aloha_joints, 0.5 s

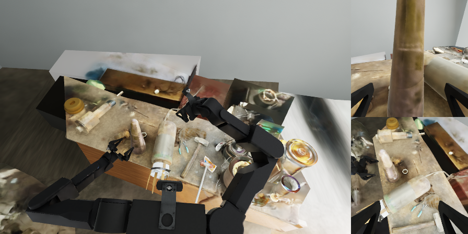R joints -101 34 66 -102 -98 -17 69, 462 -33 495, 44 63 -65, 82 -57 -1, 80. L joints 12 -70 -39 105 62 -7 19, 426 299 181, 82 -57 1, -57 -82 2, 99. Camera -111 -26 1152, 62 3 -78, 7 -100 1
[0.210, -1.227, -0.680, 1.826, 1.081, -0.122, 0.338, 0.99, -1.765, 0.593, 1.145, -1.773, -1.715, -0.293, 1.205, 0.80]

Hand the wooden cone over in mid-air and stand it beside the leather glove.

done
